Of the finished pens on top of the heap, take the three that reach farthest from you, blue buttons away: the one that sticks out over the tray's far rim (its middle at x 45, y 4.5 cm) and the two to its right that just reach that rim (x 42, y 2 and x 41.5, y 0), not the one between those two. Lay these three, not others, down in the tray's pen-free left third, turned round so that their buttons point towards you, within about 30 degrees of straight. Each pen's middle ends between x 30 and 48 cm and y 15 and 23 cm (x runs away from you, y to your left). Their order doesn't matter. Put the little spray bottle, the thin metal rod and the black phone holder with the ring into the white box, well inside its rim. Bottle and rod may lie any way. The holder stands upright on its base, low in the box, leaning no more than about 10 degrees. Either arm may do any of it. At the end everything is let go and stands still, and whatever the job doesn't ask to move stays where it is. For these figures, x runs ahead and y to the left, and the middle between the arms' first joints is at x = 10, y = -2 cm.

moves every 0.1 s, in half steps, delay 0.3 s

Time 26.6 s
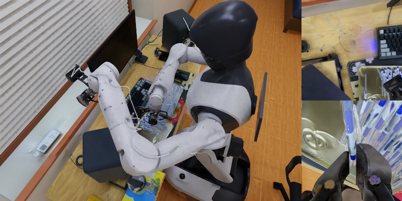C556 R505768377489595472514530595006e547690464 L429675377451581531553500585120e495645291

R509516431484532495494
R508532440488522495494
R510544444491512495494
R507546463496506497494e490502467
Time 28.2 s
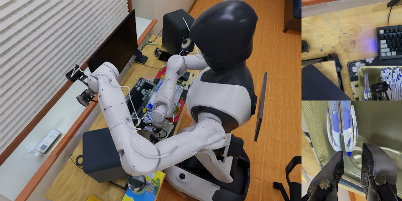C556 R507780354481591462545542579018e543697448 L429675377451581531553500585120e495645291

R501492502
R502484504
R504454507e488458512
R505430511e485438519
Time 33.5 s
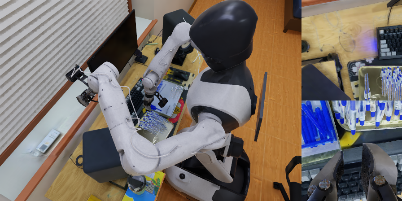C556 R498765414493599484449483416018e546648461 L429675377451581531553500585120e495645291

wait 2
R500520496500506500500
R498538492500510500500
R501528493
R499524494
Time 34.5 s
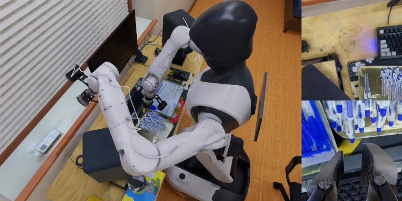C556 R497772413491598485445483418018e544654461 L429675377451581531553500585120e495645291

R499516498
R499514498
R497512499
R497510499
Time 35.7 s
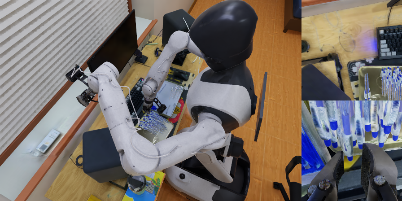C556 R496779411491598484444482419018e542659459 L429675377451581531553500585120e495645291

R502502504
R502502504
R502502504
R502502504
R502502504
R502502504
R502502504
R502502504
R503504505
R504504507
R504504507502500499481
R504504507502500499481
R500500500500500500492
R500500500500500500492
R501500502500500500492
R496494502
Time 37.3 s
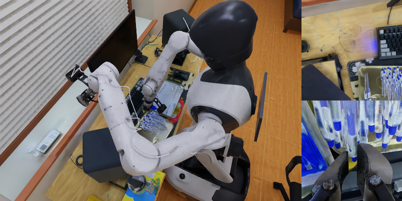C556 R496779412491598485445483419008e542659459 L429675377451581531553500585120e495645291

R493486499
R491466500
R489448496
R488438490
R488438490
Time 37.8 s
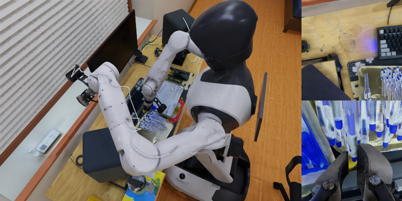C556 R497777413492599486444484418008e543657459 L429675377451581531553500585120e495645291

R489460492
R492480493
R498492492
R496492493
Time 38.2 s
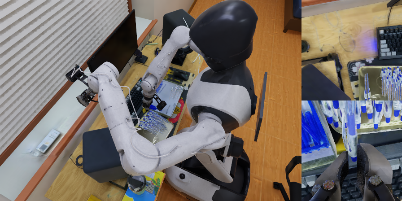C556 R495769413492599486444484418008e544652459 L429675377451581531553500585120e495645291

R495492494
R495492494
R497494495
R498496496
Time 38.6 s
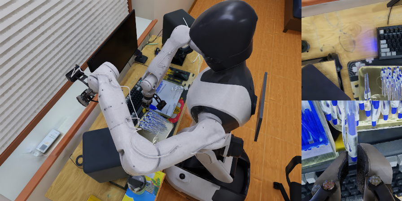C556 R495768412492599486444484418008e544651460 L429675377451581531553500585120e495645291

hold
hold
hold
R520500481498518496492
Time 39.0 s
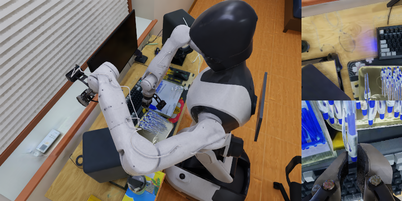C556 R495767412491599485445483419008e545651460 L429675377451581531553500585120e495645291

R540500463497534495492
R556502450496534493492
R559502449496530493492
R543502461496520495492
R522504480493554490492
R507504496492594484492
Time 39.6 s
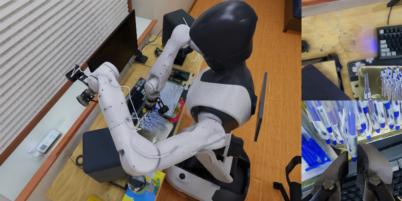C556 R502767405491599486427484434008e545652461 L429675377451581531553500585120e495645291

R504502500491606482492
R502502499492606484492e507548532
R503502501491606482492e510560538
R508504494488606481492
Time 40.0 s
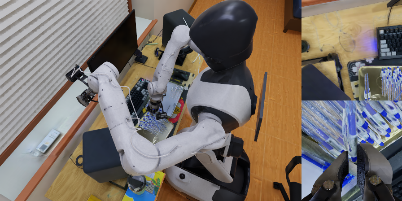C556 R506767401491598484401489490008e545656463 L429675377451581531553500585120e495645291

R505504496488606481492
R505504496488606481492
R504504498489606483492e519574531
R505502496489606483492e526586530
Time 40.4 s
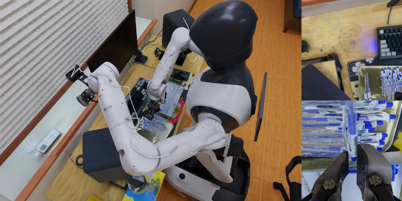C556 R506766401491598485425503566008e547666469 L429675377451581531553500585120e495645291

R512506461483574484492
R510508430480540492492
R512510420480530496492
R512510420482530495492
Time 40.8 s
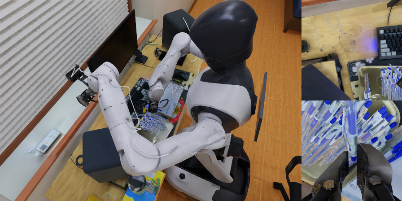C556 R506767400491598485488514598008e550679472 L429675377451581531553500585120e495645291

R513510418481530494492
R511508419481530494492
R507508432485530496492
R506508430485532496492
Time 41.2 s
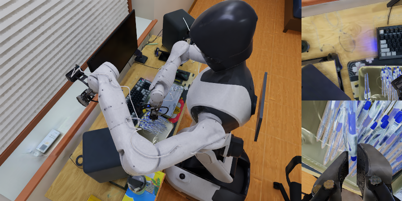C556 R507768386489596475509526596008e550689469 L429675377451581531553500585120e495645291

R509514429484532495492e498544468
R510518430484530495492e506556468
R510532439489520496492
R510544444492512497492
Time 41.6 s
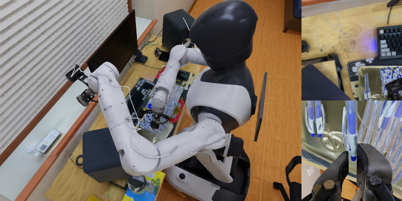C556 R507769372484593467533537587008e548693463 L429675377451581531553500585120e495645291

R507544461495506498492
R506540477e483488475
R504528489e476468483
R496514502
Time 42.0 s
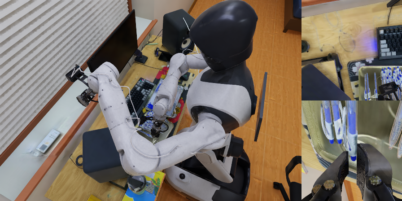C556 R508776360480590462545543579008e548701456 L429675377451581531553500585120e495645291

R497508504
R502506499
R501504497500498500514e485474492
R503502496500498500512e485474492
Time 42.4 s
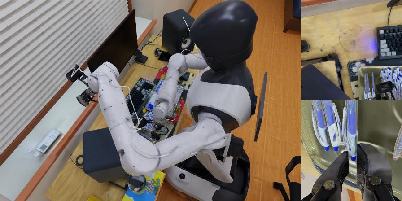C556 R509780359481591462545542578008e546699454 L429675377451581531553500585120e495645291

R499500503503498501509
hold
hold
hold
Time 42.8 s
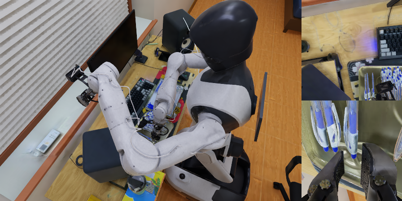C556 R509780358481591462545542579018e545696453 L429675377451581531553500585120e495645291

R502492499
R502486504
R504456512
R505432520e489440528
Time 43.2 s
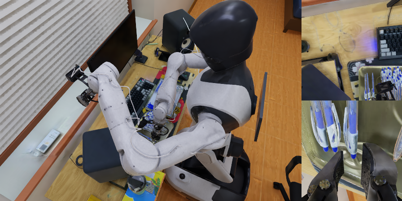C556 R509780358482591462545542579019e544695453 L429675377451581531553500585120e495645291

R503420521e487424529
R500422527
R499454516
R497482504
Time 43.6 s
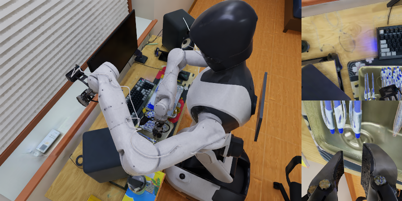C556 R511769361482591462545542579019e544689457 L429675377451581531553500585120e495645291

hold
hold
hold
hold
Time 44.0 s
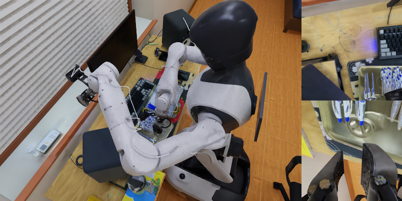C556 R511763362482591462545542579019e544683460 L429675377451581531553500585120e495645291

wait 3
R502500530501506497494
R503500561503510496494
R502502577505512496500e518460545
R505502547503506496500e503454521
R501500548506506499500
R506502562505508497500
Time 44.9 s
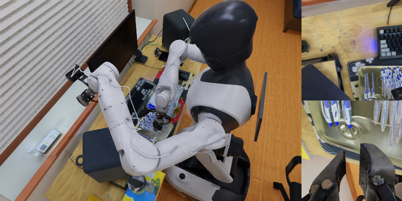C556 R512763372482592464551540576013e546681466 L429675377451581531553500585120e495645291

R506502575505510496500
R505502551503508496500e513464522
R506502548503508496500e513460518
R508502565505508496500
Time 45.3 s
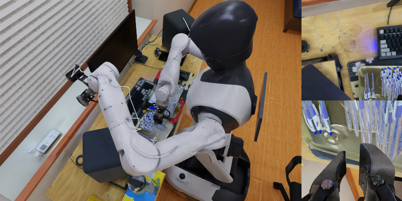C556 R512763382482593468554537575013e549675471 L429675377451581531553500585120e495645291

R506502575505512496500
R503502552505508496500
R506500548503506496500
R508500561503508496500e525468523
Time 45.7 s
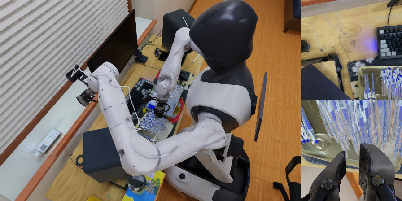C556 R514763396482594471561533572013e554669478 L429675377451581531553500585120e495645291

R508502576505512496500e530464525
R504502554505508496500
R505502551503508496500
R509502563505510496500
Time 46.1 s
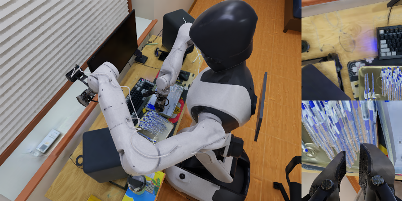C556 R515763408483595475566530569013e559665483 L429675377451581531553500585120e495645291

R508502576505512496500
R506502548503506496500e519474511
R507502550503508496500e517472507
R507502564505510496500
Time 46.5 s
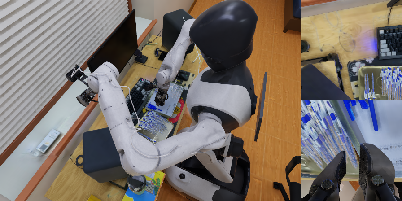C556 R516764418485596478571526565013e565662487 L429675377451581531553500585120e495645291

R508502576505512496500
R505502551503508496500
R506502553503508496500
R511502564505510496500e524478508
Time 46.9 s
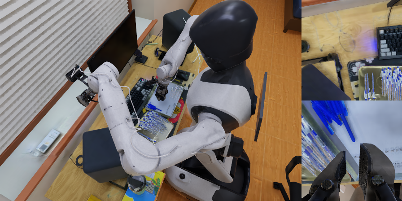C556 R518764432486597481576522561013e571658491 L429675377451581531553500585120e495645291

R510504575505512496500e526474507
R505502551504508498500
R505502555505508497500
R509502564505510496500
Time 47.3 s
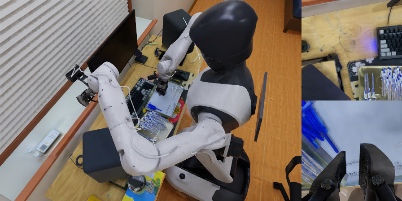C556 R520765442488598484580519557013e576656493 L429675377451581531553500585120e495645291

R510502575505512496500
R508502552503508496500e511480499
R508502552503510496500e507478496
R512502565505510496500
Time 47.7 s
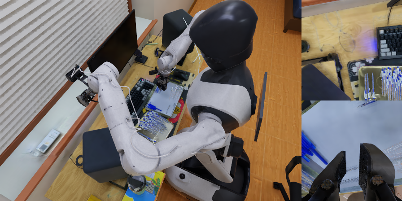C556 R522765454490599488584515552013e580653495 L429675377451581531553500585120e495645291

R513504576505512496500
R509502551504508498500
R509502551504508498500
R513502563505510496500e505484496
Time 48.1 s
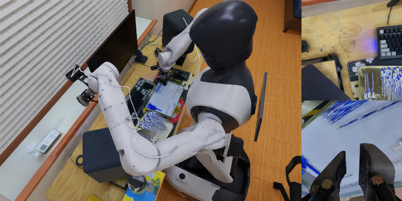C556 R524765468492599491588511546013e584650495 L429675377451581531553500585120e495645291

R515504575506512495500e502482495
R509502554505506496500
R508502552503508496500
R513502563505510496500
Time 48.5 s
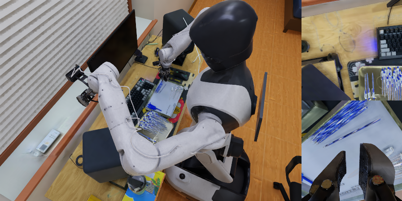C556 R526766477494600493591508541013e586649496 L429675377451581531553500585120e495645291

R516504573505512496500
R512504552503508496500
R508502543504506498500e490488494
R508502539504506498500e488486493
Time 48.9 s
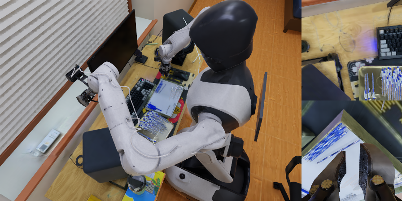C556 R529766489497600496593504536013e587648496 L429675377451581531553500585120e495645291

R509500540503506496500
R507500532
R504502527504502498500
R505502520504504498500
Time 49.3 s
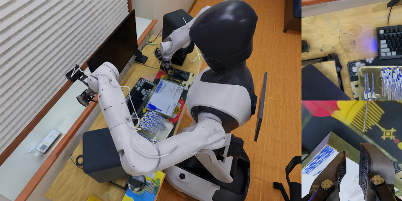C556 R531767498498600498595502531013e587647495 L429675377451581531553500585120e495645291

R505502515
R505504515e488492493
R505504515499502498500e485492492
R504500518
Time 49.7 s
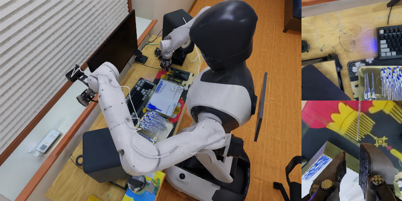C556 R531767503499600500596501529013e586647495 L429675377451581531553500585120e495645291

R503500514502502499500
R503502505
hold
hold
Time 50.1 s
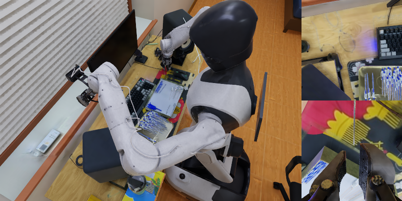C556 R532767505500600499596501528013e585646495 L429675377451581531553500585120e495645291

hold
R503522501
R502542499500498500500
R503532496
R501526497
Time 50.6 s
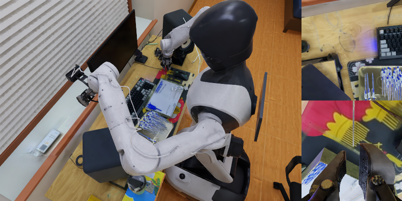C556 R532768506500600500596500527013e585647495 L429675377451581531553500585120e495645291

R496528502
R502532499
R502524499
R499518498
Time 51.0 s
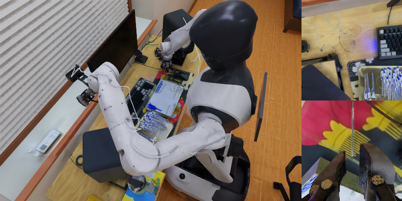C556 R532774506499600500596501528013e583650495 L429675377451581531553500585120e495645291

R497516499
R498516501
R498512501
R497510499
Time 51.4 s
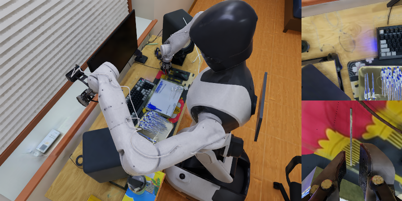C556 R533779506500600500596500528013e581654495 L429675377451581531553500585120e495645291

R497510499
R500508500
R500506500
R497504499
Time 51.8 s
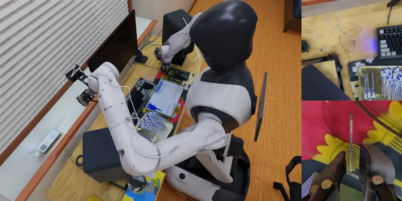C556 R533781506500600500596500528013e580655495 L429675377451581531553500585120e495645291

R497504499
hold
hold
hold
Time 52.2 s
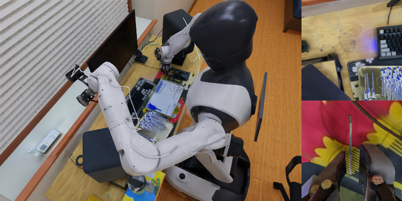C556 R533782506500600500596500528013e579656495 L429675377451581531553500585120e495645291

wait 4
R500500500500500500495
R500500500500500500495
R500500500500500500495
R500500500500500500495
R500500500500500500495
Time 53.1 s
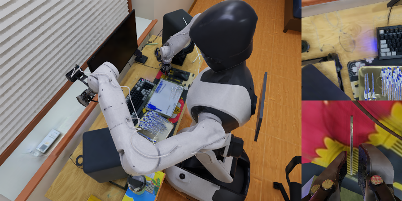C556 R532782506500600500596500528010e579656495 L429675377451581531553500585120e495645291

hold
hold
hold
hold
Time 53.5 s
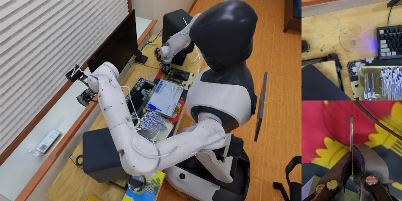C556 R532782506500600500596500528000e579656495 L429675377451581531553500585120e495645291

R500494500
R500488500
R500464500
R503444501
R499434503
R498432501
R498460501
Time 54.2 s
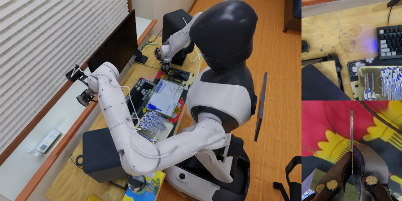C556 R533778505500600500596500528000e581653495 L429675377451581531553500585120e495645291

R498486501
R504500500
R504500498
hold
